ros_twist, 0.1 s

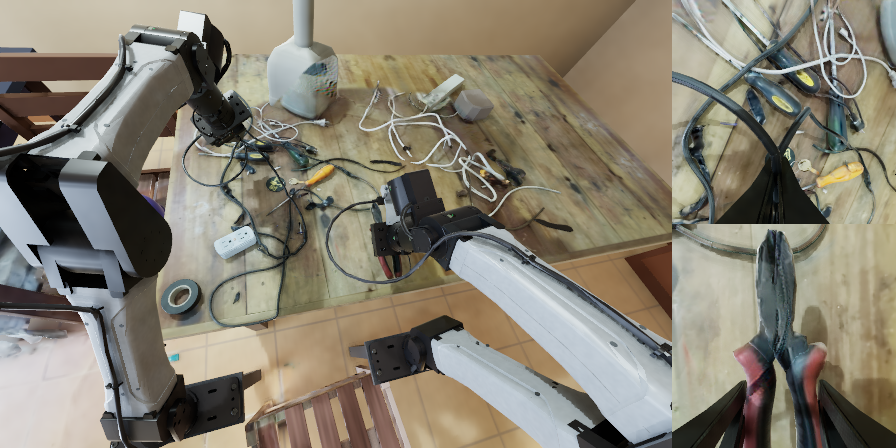R 239 -212 71, 38 -3 -93, -4 -100 1, 49. L 518 87 142, 37 -15 -92, 41 -86 31, 5. Camera 49 1 566, 43 -19 -88, -21 -97 11

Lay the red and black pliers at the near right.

right_twist: {linear: {x: -0.018, y: -0.019, z: -0.057}, angular: {x: 0.01, y: 0.07, z: -0.04}}
right_gripper: {position: 0.043}
left_twist: {linear: {x: 0.000, y: 0.000, z: 0.000}, angular: {x: 0.00, y: 0.00, z: 0.00}}
left_gripper: {position: 0.000}
